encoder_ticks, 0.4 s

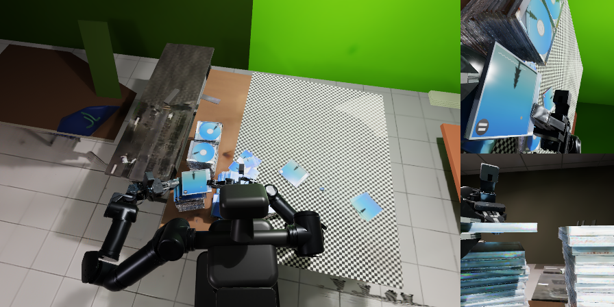R joints -7 -20 37 -103 -114 41 -7, 321 134 195, 17 98 0, 0 0 -100, 10. L joints 46 54 31 -119 38 7 -60, 322 303 200, 36 -84 -41, -92 -40 0, 0. Camera -170 34 1365, 49 0 -87, -2 -100 -1
1966,1823,2468,877,752,2512,1965,10,2566,2659,2406,694,2478,2130,1364,0

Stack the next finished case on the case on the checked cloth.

1966,1822,2463,854,739,2506,1940,0,2566,2659,2406,694,2478,2130,1364,0
